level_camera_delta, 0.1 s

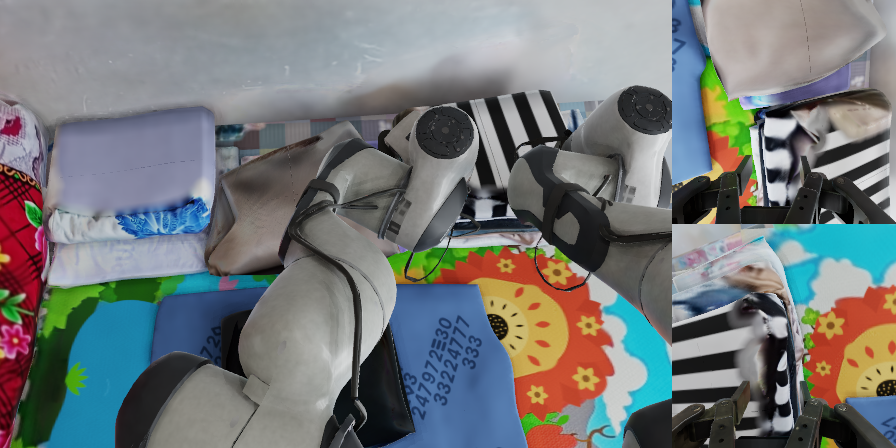R 363 917 594, 1 96 27, -5 27 -96, 55. L 170 927 600, 12 92 36, 3 -37 93, 55. Camera 1106, 0 86 51, 100 0 0

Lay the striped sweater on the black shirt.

R506512504498500499499 L517515509499498497501
